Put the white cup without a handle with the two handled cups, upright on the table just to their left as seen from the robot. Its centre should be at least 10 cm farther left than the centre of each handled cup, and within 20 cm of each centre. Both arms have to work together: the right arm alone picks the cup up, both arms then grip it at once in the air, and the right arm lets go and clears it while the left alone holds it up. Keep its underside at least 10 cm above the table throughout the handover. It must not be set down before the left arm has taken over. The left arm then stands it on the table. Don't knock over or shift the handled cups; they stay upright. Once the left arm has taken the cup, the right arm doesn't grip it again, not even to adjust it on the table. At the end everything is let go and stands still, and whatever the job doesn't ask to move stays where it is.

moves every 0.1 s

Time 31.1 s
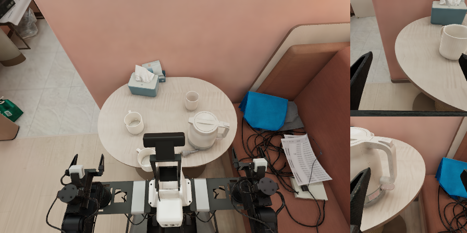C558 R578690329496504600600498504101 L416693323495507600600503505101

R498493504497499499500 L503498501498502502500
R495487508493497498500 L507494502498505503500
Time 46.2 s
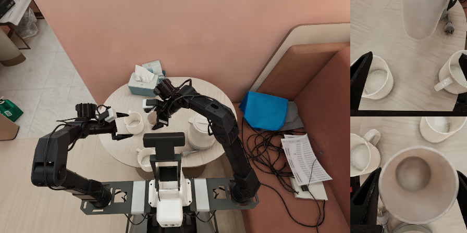C558 R480689361443582502501499600075 L455689355586542530534500406101

R500494500
R500498500
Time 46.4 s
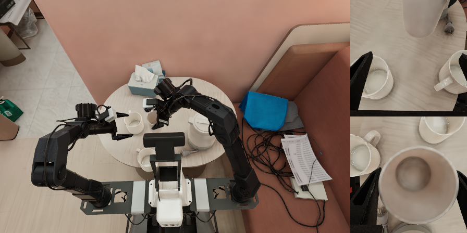C558 R480688361442582502501498600075 L455689355586542530534500406101

hold
hold
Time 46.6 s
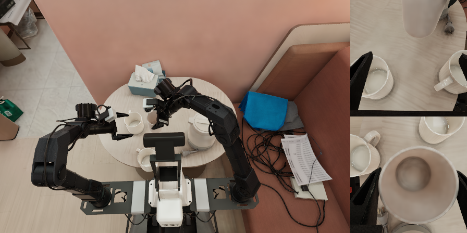C558 R480688361442582502501498600075 L455689355586542530534500406101

L506504501500502501500
L512508502500503502500
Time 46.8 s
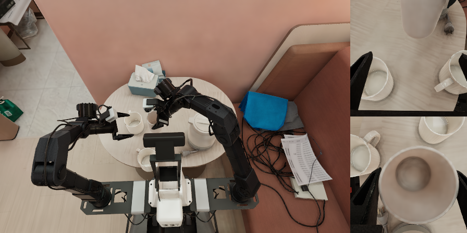C558 R480688361442582503501497600075 L457689356586542529532501405101

L523514503501504502500
L530517504501505502500
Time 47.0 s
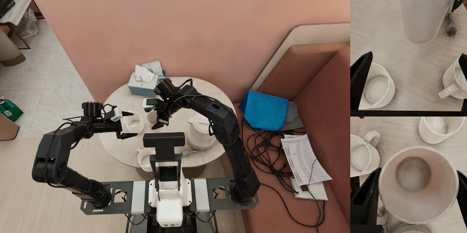C558 R480688361442582503501497600075 L461691357586543528530503405101

L525516501500505501500
L525513502500504501500
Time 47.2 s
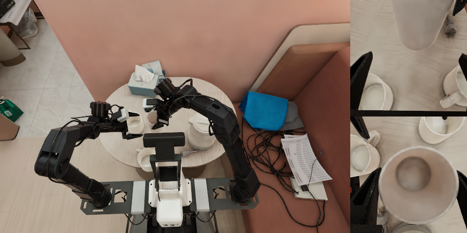C558 R480688361442582503501497600075 L466694358586544526527503404101

L527511503501503502500
L527510502501503501500
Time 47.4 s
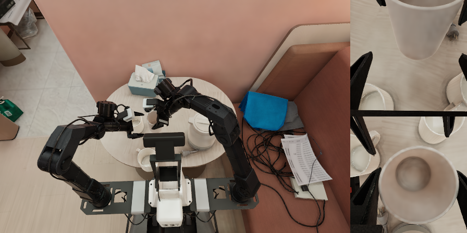C558 R480688361442582503501497600075 L470695359586544525526505404101

L517507501
L514506501
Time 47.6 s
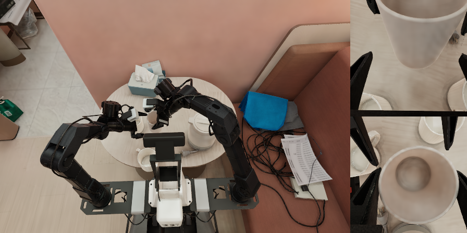C558 R480688361442582503501497600075 L475696360586544524525505403101

L514504502
L513504501
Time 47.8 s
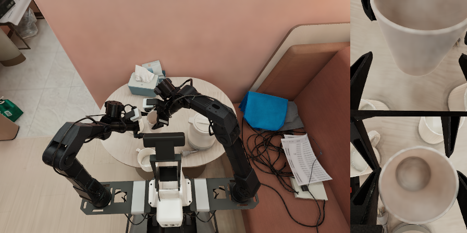C558 R480688361442582503501497600075 L477697361586544524525505403101

L510503501
L509503502
